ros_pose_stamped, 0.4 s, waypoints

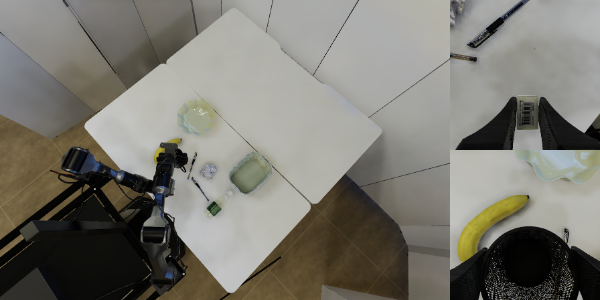R 366 93 138, 35 39 -85, 74 -67 0, 80. L 237 -20 69, 30 -32 -90, -73 -68 0, 21. Camera 332 -308 1364, 18 20 -96, 76 -65 1
right_pose: {position: {x: 0.3664, y: 0.0934, z: 0.1376}, orientation: {x: -0.880, y: -0.389, z: -0.249, w: 0.111}}
right_gripper: {position: 0.0800}
left_pose: {position: {x: 0.2369, y: -0.0203, z: 0.0687}, orientation: {x: 0.894, y: -0.386, z: 0.210, w: 0.091}}
left_gripper: {position: 0.0210}

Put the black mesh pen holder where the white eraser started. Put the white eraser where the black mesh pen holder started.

right_pose: {position: {x: 0.3678, y: 0.0874, z: 0.1440}, orientation: {x: -0.883, y: -0.383, z: -0.247, w: 0.109}}
right_gripper: {position: 0.0391}
left_pose: {position: {x: 0.2368, y: -0.0155, z: 0.0702}, orientation: {x: 0.897, y: -0.382, z: 0.206, w: 0.087}}
left_gripper: {position: 0.0000}
